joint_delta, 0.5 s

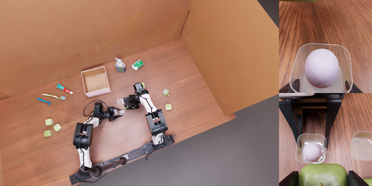R joints -1 104 65 -46 -41 -82, 332 -148 97, 9 65 -75, 99 -13 0, 46. L joints -27 133 64 15 61 50, 321 -78 12, -14 -91 -39, -99 15 0, 43. Camera 3 -113 1429, 28 -11 -95, -37 -93 0

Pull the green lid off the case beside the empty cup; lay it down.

R496514503489512491496 L509502494499487492488
